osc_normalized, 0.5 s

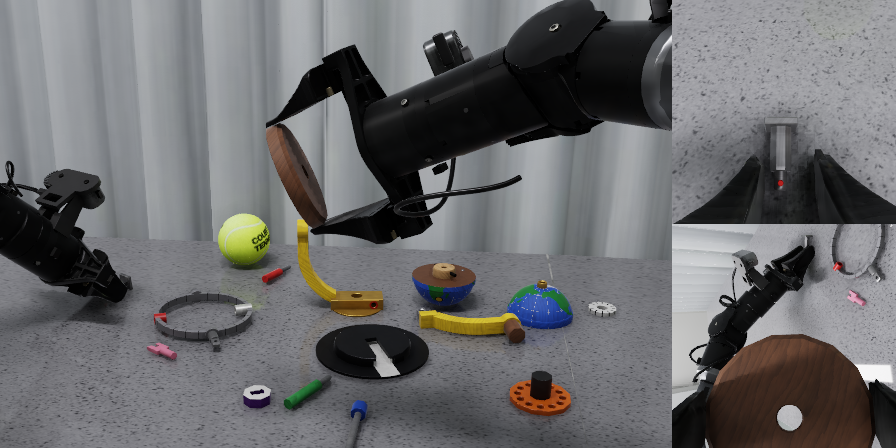R 302 18 227, 41 81 -43, -10 -42 -90, 85. L 532 301 14, 63 -36 -69, -49 -87 1, 26. Camera -311 -83 391, 94 12 -32, 13 -99 0

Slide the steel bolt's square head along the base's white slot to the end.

[0.000, 0.000, 0.000, 0.000, 0.000, 0.000, 0.09, 0.001, 0.001, -0.002, 0.000, 0.000, 0.000, 0.63]
